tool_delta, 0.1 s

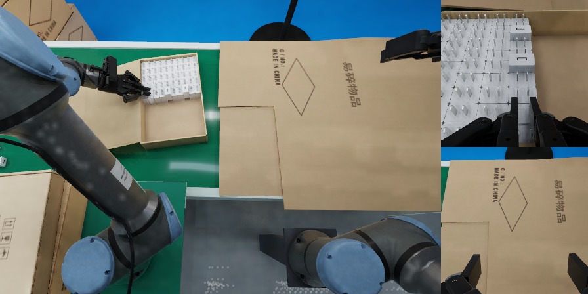R 338 333 291, 0 88 48, 100 -1 1, 87. L -289 764 502, 79 61 10, 13 0 -99, 14. Camera 768, 0 94 33, 100 0 0

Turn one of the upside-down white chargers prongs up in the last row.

L503500498500499500512
